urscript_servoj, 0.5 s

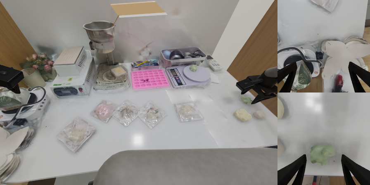R joints -76 77 -85 -79 0 -15 -62, 410 -465 25, 0 -1 -100, 99 12 0, 58. L joints -98 112 -84 -112 4 -10 -87, 269 436 184, -1 0 -100, -100 3 1, 88. Torso joints 440. Base. Camera 67 59 427, 69 -1 -72, -2 -100 0
servoj([-1.3246, 1.3513, -1.4801, -1.3841, 0.0002, -0.2665, -1.0813]) # right
rq_move(89) # right
servoj([-1.7150, 1.9512, -1.4730, -1.9616, 0.0713, -0.1802, -1.5128]) # left
rq_move(6) # left
set_torso([0.440])
set_base([0.000, 0.000, 0.0000])

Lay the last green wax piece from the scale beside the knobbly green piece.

servoj([-1.4202, 1.2840, -1.3884, -1.3895, -0.0370, -0.3722, -1.2119]) # right
rq_move(88) # right
rq_move(3) # left
set_base([0.000, 0.000, -0.0017])
